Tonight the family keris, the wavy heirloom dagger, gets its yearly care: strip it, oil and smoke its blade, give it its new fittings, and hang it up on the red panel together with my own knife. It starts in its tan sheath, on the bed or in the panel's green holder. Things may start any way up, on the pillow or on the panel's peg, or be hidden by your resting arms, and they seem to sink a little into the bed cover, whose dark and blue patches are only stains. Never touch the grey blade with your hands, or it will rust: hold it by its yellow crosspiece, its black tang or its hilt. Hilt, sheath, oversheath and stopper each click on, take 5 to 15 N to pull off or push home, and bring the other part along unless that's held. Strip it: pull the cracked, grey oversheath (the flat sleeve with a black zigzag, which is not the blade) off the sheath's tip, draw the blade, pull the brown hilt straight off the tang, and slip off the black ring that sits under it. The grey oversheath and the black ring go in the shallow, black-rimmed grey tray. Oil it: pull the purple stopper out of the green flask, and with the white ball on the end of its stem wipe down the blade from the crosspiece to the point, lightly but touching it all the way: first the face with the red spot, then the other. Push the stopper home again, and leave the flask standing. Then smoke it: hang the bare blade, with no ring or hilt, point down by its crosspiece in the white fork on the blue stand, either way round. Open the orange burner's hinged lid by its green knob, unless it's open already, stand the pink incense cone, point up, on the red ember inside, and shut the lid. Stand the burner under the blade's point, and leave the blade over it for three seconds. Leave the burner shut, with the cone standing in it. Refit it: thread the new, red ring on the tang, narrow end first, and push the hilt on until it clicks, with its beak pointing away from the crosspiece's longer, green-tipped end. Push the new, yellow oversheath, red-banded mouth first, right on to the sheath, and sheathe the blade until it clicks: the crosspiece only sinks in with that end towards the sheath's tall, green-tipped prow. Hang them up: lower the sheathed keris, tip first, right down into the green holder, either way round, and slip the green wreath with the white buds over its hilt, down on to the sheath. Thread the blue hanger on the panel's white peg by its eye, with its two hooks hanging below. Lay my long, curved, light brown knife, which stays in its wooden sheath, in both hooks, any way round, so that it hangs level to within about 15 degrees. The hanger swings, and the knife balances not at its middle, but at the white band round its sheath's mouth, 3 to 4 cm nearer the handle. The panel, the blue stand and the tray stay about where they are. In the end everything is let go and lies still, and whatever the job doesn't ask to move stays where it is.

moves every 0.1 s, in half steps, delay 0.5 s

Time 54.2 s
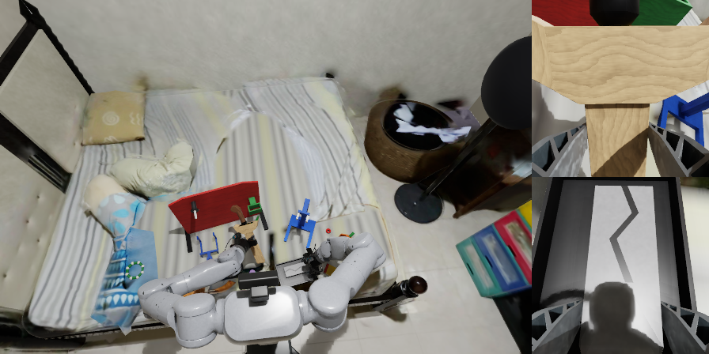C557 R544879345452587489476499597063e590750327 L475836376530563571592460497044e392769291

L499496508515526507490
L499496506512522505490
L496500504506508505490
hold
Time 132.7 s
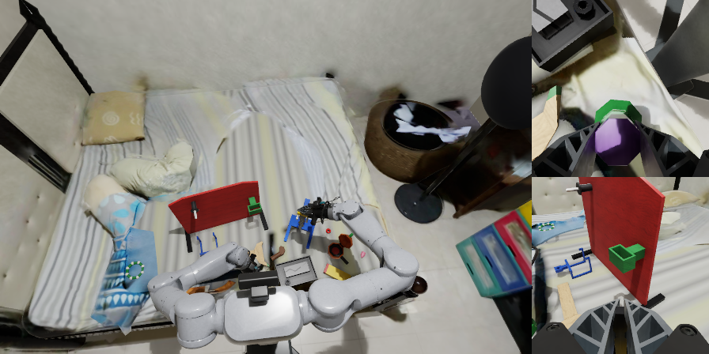C557 R534798392416545530534501594003e608736306 L479859332529595488460501409028e400773298

R500504496 L500512496
R500504496 L500506496
R500504496 L500504498
R500504496 L500504498
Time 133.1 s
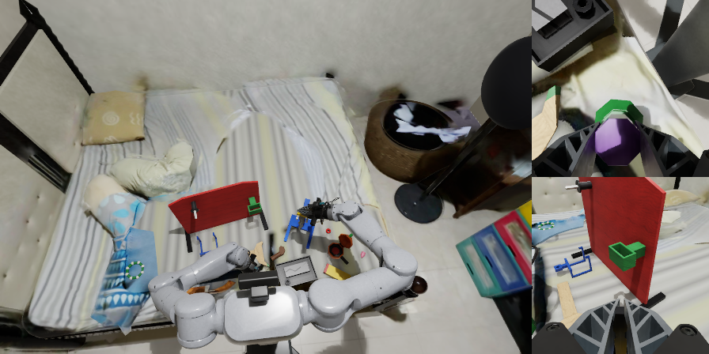C557 R534798392416545530534501594003e608737306 L479860332529595488460501409028e400774298

R500504496 L500504498
R500504496 L498504498
L498504498
L498504498
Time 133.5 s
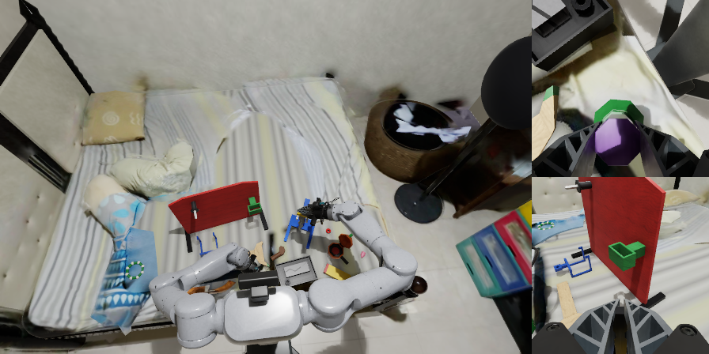C557 R534799392416545530534502594003e608737306 L479861332529595488459501409028e401774298

L498504498
L498504498
R500500500500500500525 L498504498500500500518
R500500500500500500525 L498504498500500500517
R500500500500500500518 L498504498500500500515
L498504498
L498504498
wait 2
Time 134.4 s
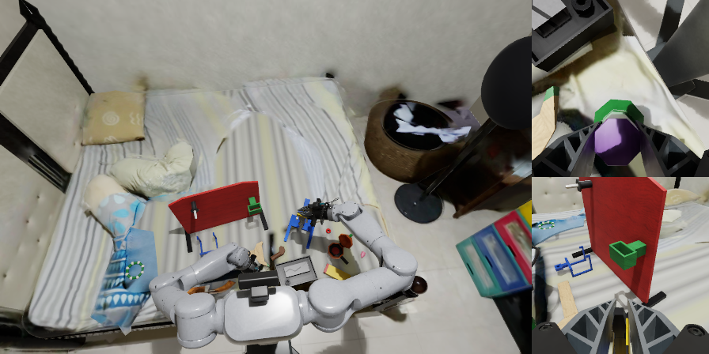C557 R534799392416545529534502594025e608737306 L479861332530595488459501409043e401774298

R512474495 L494484499
R523448492 L490468503
R545434490502500496500 L481448510
R558438483505498492500 L476436516
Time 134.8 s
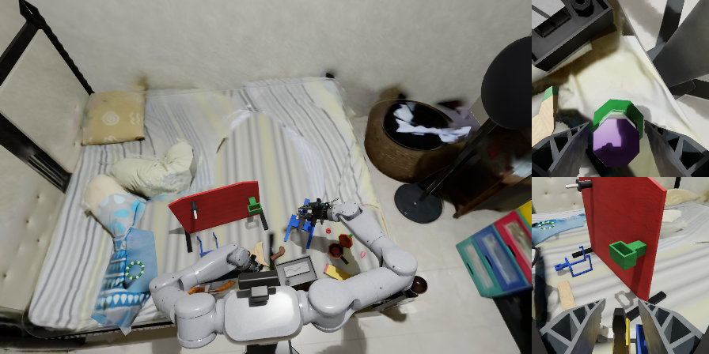C557 R534799392416545529534502594026e608736305 L479861332530595488459501409044e400774298

R564474482512492479500 L485458515
R560506483515486471500 L493484511
R554526481515486471500 L496496504
R558532481515488473500 L496498502
R544526484508492481500 L496498504
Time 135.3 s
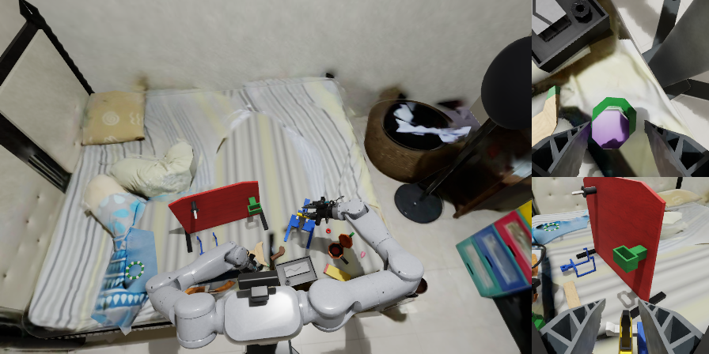C557 R541789388417548528532501595026e610733301 L477853332530595487459500409044e398772298

R542530484508490479500 L498498504
R550538480513486473500 L498498504
R537528485508490481500 L498498504
R536528485508492481500 L498498504
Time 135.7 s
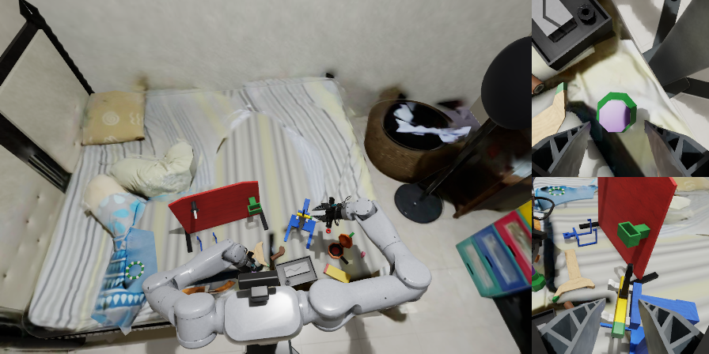C557 R553793384425561526521484597026e612730296 L476851333530595488459501409044e396770298

R544538482513486473500 L498498504
R552544477513484469500
R552546477513484469500
R532530485508492483500
